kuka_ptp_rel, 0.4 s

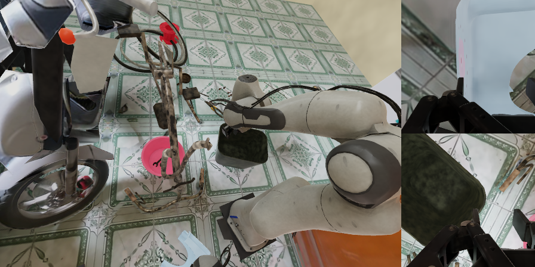R joints 12 -10 -19 -150 -13 129 -9, 370 -458 447, -19 -8 -98, -18 98 -5, 45. L joints -119 45 10 -114 3 146 -59, -141 -113 210, 23 15 -96, 80 54 28, 76. Camera 65 -4 1218, 40 -33 -86, -36 -91 19

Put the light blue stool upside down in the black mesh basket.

R: PTP_REL {A1 0.34, A2 -14.38, A3 5.15, A4 -5.47, A5 -0.20, A6 -10.09, A7 6.32}
R: GRIP(39.5)
L: PTP_REL {A1 -1.74, A2 -10.18, A3 1.54, A4 -4.73, A5 1.02, A6 -5.84, A7 -1.22}
L: GRIP(76.5)
